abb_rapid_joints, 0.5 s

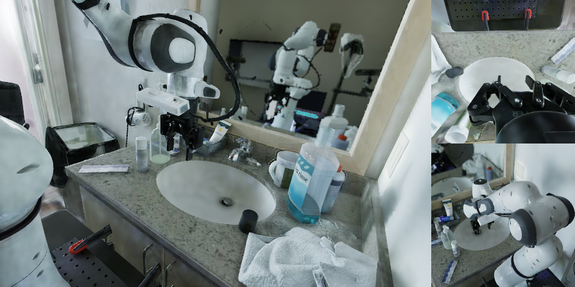R joints 4 -23 -8 -153 -2 129 0, 382 -22 135, -2 2 -100, 6 100 2, 70. Camera -35 -369 403, 80 45 -39, 53 -84 11
MoveAbsJ [4.1,-22.9,-8.3,-153.3,-2.2,129.5,0.2], vmax, fine, tool0;
g_MoveTo 69.6;

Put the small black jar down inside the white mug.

MoveAbsJ [-3.7,-18.1,-13.9,-151.5,-6.0,133.8,1.5], vmax, fine, tool0;
g_MoveTo 70.0;
